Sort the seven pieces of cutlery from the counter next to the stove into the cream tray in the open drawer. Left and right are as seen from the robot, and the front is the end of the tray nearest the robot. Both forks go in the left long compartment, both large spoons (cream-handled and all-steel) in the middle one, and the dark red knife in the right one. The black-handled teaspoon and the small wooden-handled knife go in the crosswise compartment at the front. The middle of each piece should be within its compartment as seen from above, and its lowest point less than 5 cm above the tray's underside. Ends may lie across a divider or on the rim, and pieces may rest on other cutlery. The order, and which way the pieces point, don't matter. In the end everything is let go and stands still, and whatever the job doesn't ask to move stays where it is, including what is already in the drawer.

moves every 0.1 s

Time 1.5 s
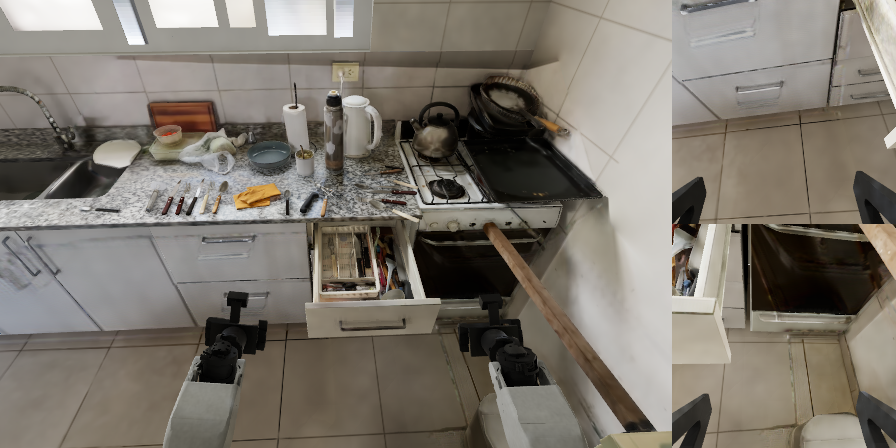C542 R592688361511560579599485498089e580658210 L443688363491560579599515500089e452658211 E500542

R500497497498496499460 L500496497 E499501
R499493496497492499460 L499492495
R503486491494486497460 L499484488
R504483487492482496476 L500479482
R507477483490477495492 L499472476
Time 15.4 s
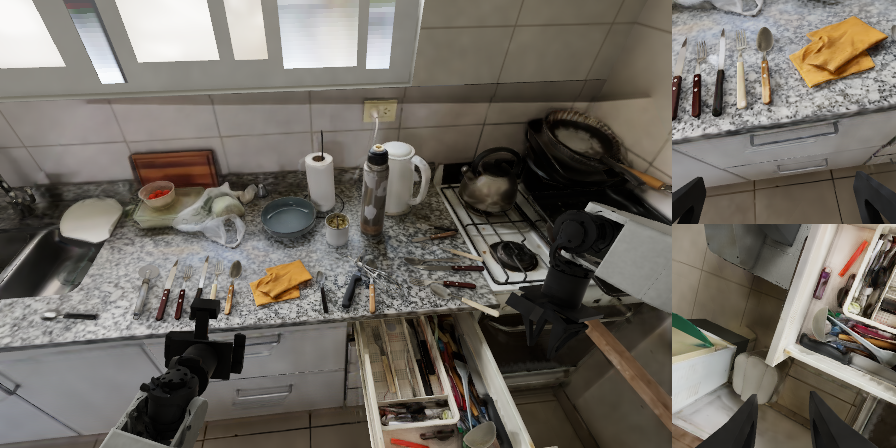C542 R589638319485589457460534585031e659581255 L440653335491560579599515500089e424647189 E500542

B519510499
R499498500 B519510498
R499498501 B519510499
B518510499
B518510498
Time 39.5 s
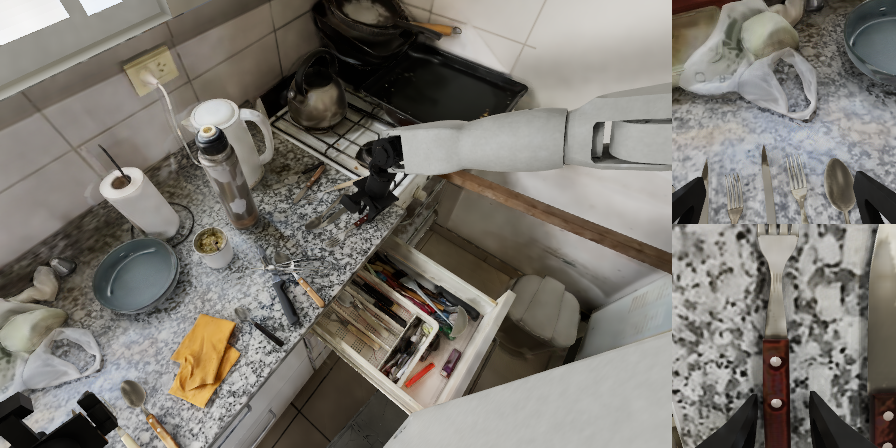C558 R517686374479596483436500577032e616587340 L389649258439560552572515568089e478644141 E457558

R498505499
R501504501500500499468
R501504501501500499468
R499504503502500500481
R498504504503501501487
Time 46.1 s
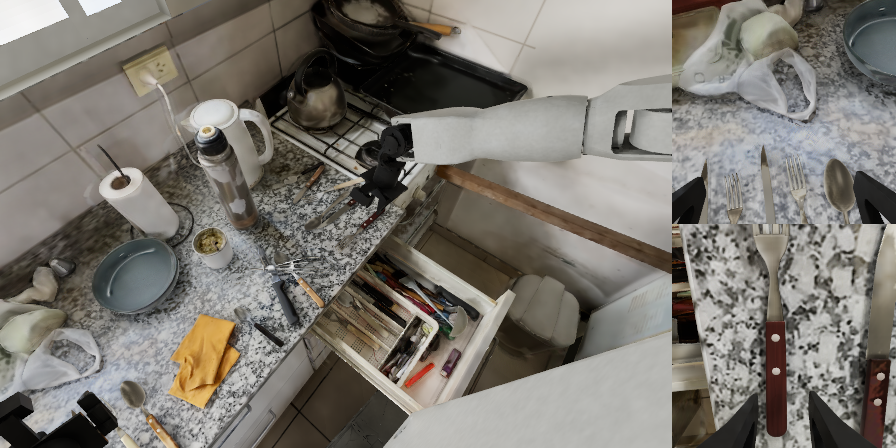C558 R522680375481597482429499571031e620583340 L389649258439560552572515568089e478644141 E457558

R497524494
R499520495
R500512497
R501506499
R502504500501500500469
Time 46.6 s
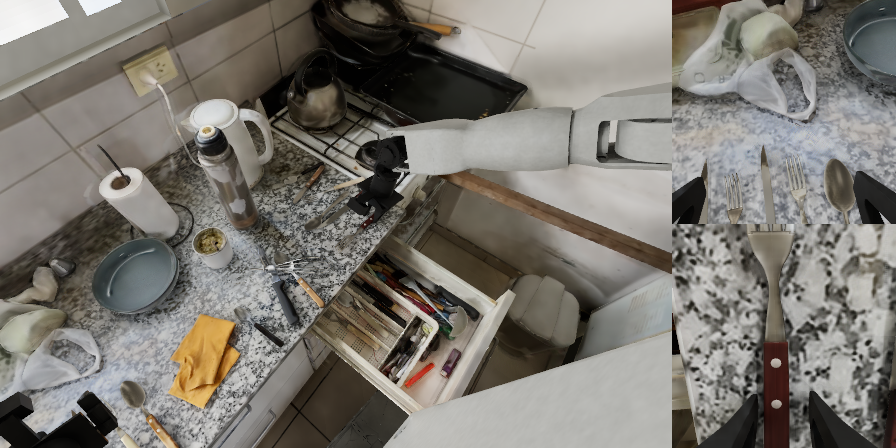C558 R521686373482596481429501570025e618586340 L389649258439560552572515568089e478644141 E457558

R502504499501500500469
R501504500501501501482
R501504501501501501487
R500504501501500500487
R501504501501500500487
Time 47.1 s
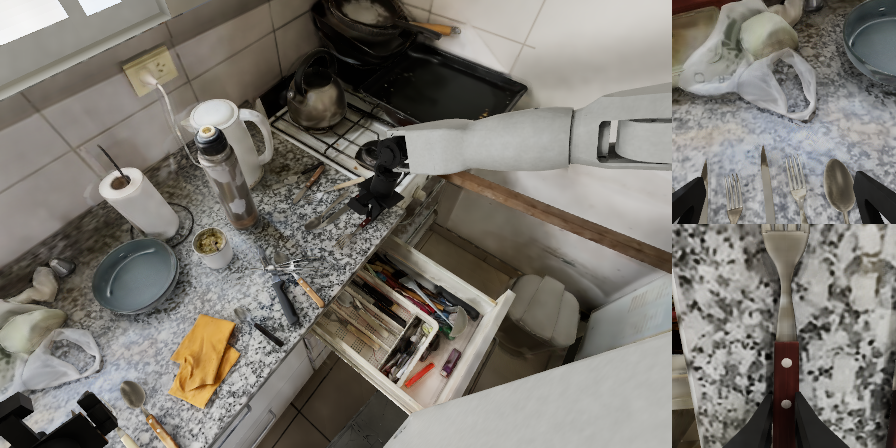C558 R521686373482596480429501570014e618586340 L389649258439560552572515568089e478644141 E457558

R501504500
R501504500
R501504500
R501504500
R501504500
R500504500
R501504500
R501504501
R501495499501502501490
R503486499501503501490
R507468492500507502490
R512454487498510502490
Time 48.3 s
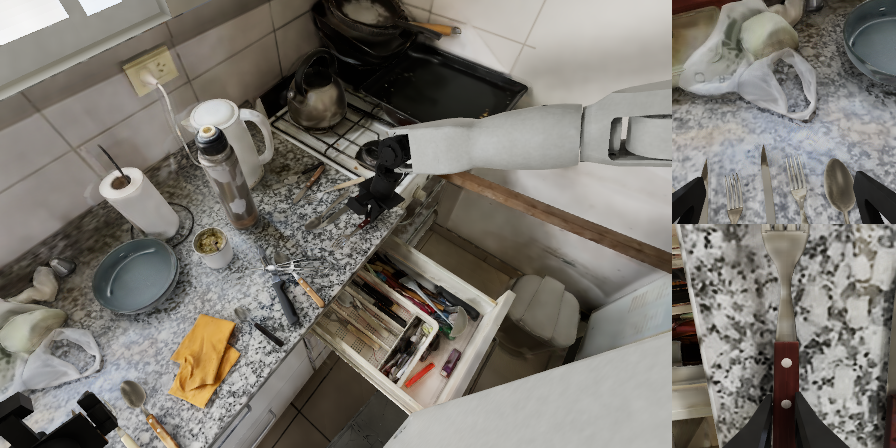C558 R520680369478596480433500574013e622583339 L389649258439560552572515568089e478644141 E457558

R518465470499517504490
R521486454500522504490
R522502457498514500490
R524512449496513499490
R509506471499511501490
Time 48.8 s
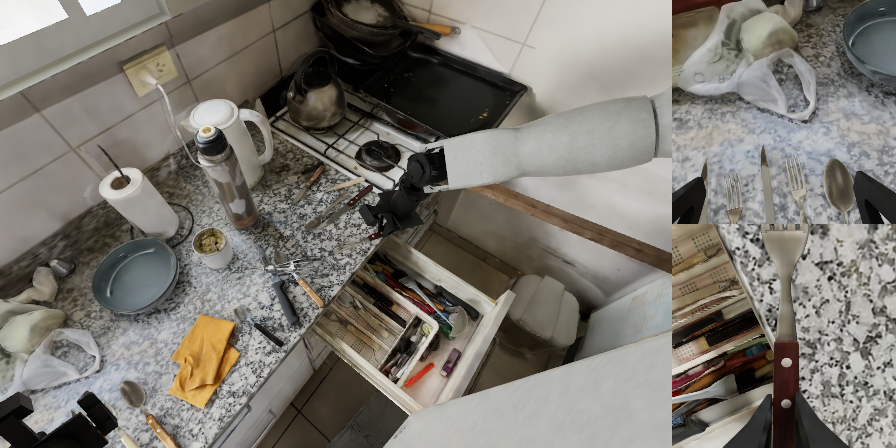C558 R526675352467594488457497590013e635571334 L389649258439560552572515568089e478644141 E457558

R511502457498514503490
R517507451499520503490
R518506458498514501490
R521509449495512500490
R512505473499510500490
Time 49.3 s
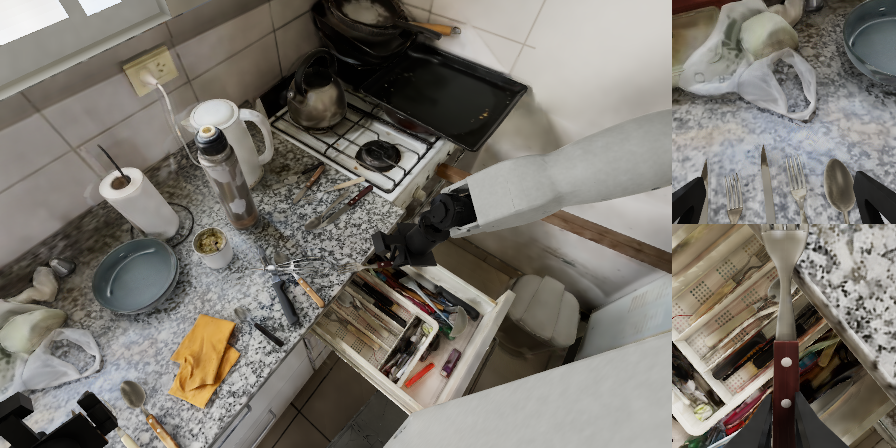C558 R531677334460592496483497598013e641566330 L389649258439560552572515568089e478644141 E457558

R511502457498514502490
R515506445498520503490
R519513433497524503490
R520520424493524502490
R509529444493523499490
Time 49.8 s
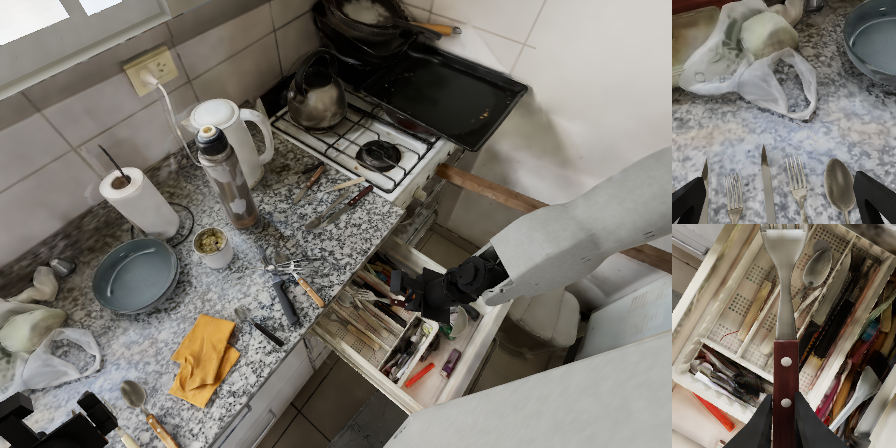C558 R538683309458590510520499598013e644568326 L389649258439560552572515568089e478644141 E457558

R499537458491521497490
R492545472490520496490e490556484
R490549477490520495490e489558479
R486549480488520494490e485558479
R481550484487519494490e480557480
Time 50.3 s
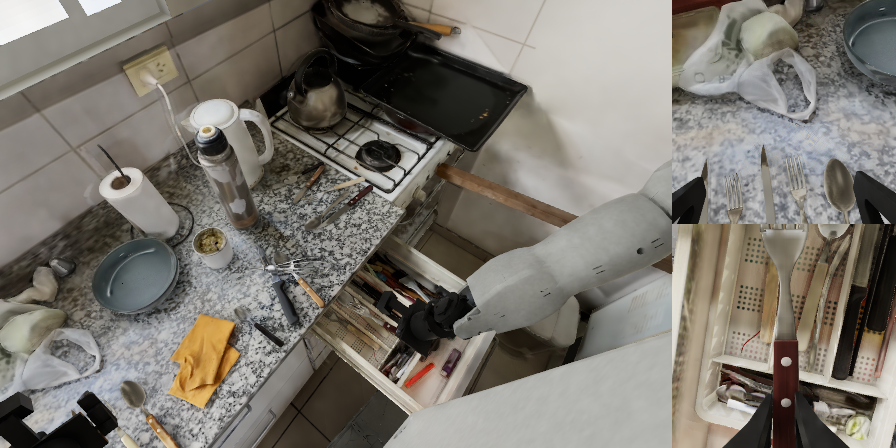C558 R534702301467594509550509586013e638590321 L389649258439560552572515568089e478644141 E457558

R466537491487514498490e476551484
R456524502490509501490e474542489
R457515509493506502490
R463513510494504502490
R478518507497503501490
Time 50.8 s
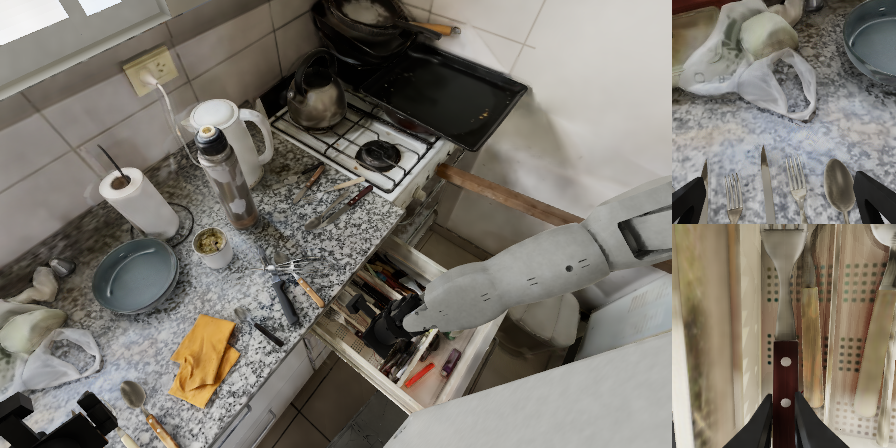C558 R516714300467594499561523576013e628609316 L389649258439560552572515568089e478644141 E457558

R487522504
R495520500
R499517498
R499508498
hold
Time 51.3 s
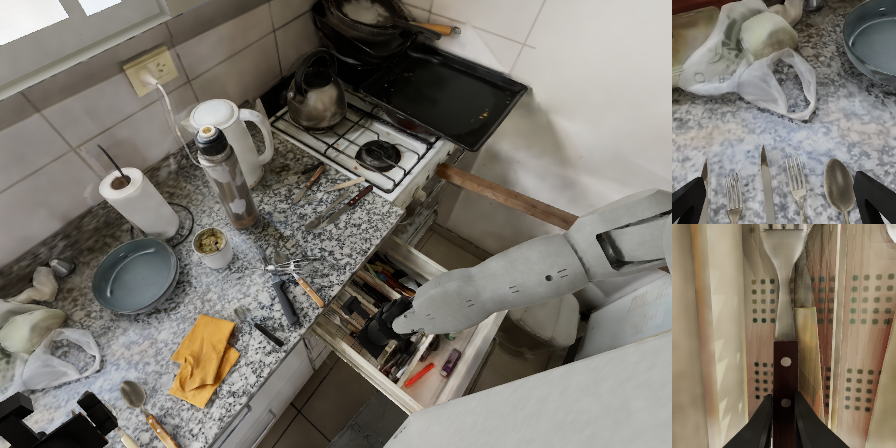C558 R514722301467594499562523575013e624614315 L389649258439560552572515568089e478644141 E457558

hold
hold
hold
R500499501499500500514
R500499500499500500511
R501499501500500499509
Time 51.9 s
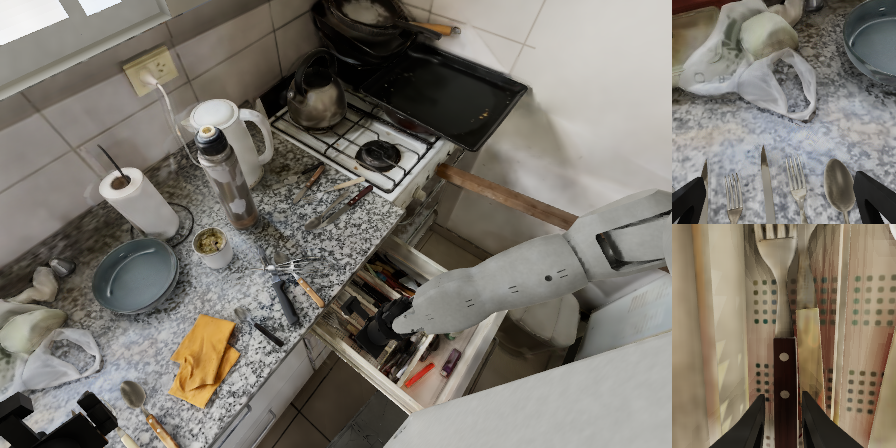C558 R514722301467594498562523575023e624614315 L389649258439560552572515568089e478644141 E457558

hold
R500498500
R500498499
R503490499
R506481500
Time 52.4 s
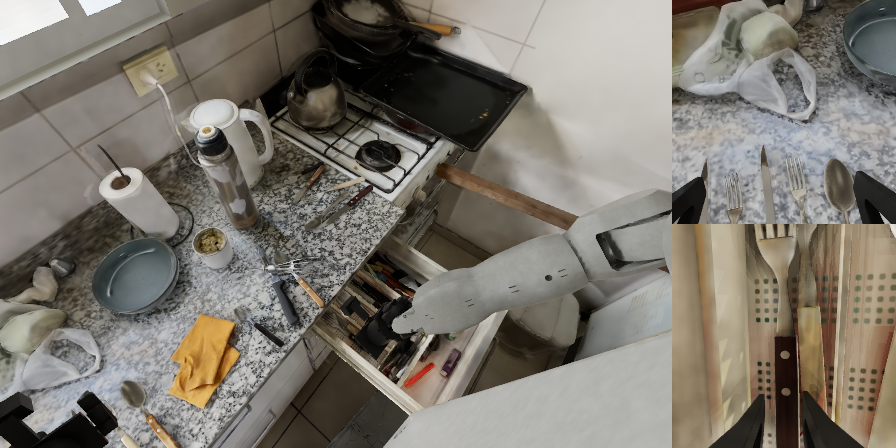C558 R514720300467594498562524575023e625613315 L389649258439560552572515568089e478644141 E457558

R510467499500498501508
R517459505502497500507
R517454508505488500505
R515453508507480500500
R510452512508476501500
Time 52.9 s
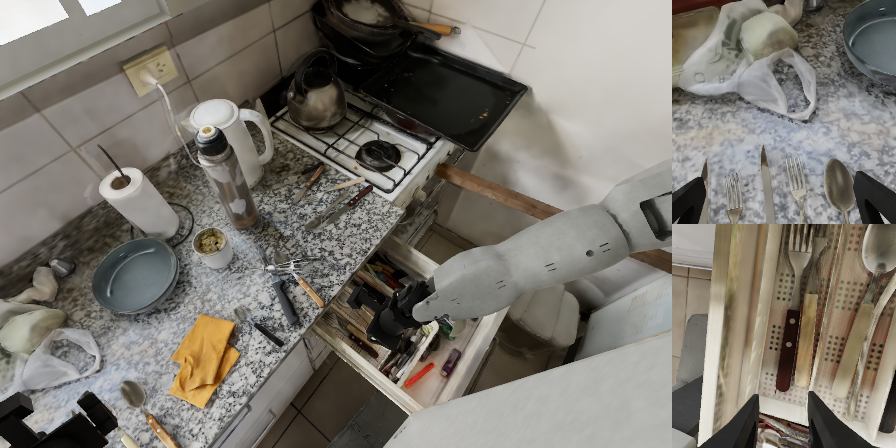C558 R519700302466594497545519587030e632599322 L389649258439560552572515568089e478644141 E457558

R506450515509475501500
R506451516510474501500
R506451515510474502500
R506454520509474501500
R507456527509474500500
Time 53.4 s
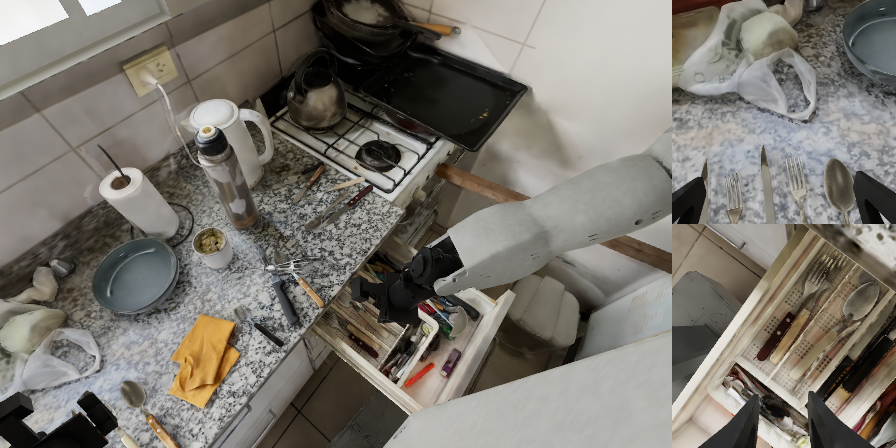C558 R522678308466594493499507600030e636581329 L389649258439560552572515568089e478644141 E457558

R502463548508477500500
R499471563506480499500
R496480574505484499500
R494485578505486499500
R492488575504487499500
